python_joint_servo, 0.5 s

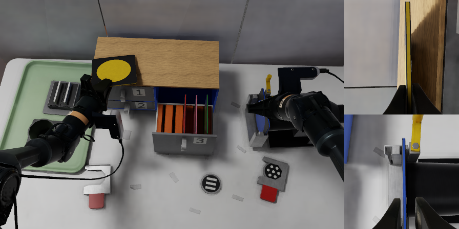R joints 10 90 -65 -9 37 13, 396 -247 189, 50 4 -87, 7 -100 0, 12. L joints -10 105 -40 14 -47 76, 451 176 183, 90 -36 -24, -27 -5 -96, 4. Camera -17 -7 956, 44 1 -90, 3 -100 0
right.servo_j([0.168, 1.578, -1.127, -0.154, 0.649, 0.219])
right.gripper.move(0.012)
left.servo_j([-0.177, 1.835, -0.705, 0.237, -0.824, 1.322])
left.gripper.move(0.004)

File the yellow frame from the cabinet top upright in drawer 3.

right.gripper.move(0.011)
left.servo_j([-0.180, 1.802, -0.699, 0.253, -0.793, 1.309])
left.gripper.move(0.000)
